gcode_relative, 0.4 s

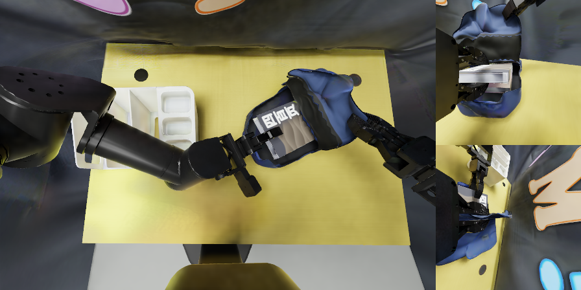R 287 -331 272, 77 41 -49, 39 -91 -15, 10. L 282 -173 113, 37 -79 -49, -21 44 -87, 50. Camera 159 19 700, 15 -2 -99, -1 -100 2

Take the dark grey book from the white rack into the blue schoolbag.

T1 G91 G1 X0.0 Y0.0 Z0.0 A0.0 B0.0 C0.0 S3.9
T2 G91 G1 X-1.1 Y1.8 Z-20.9 A14.4 B6.7 C0.4 S68.9
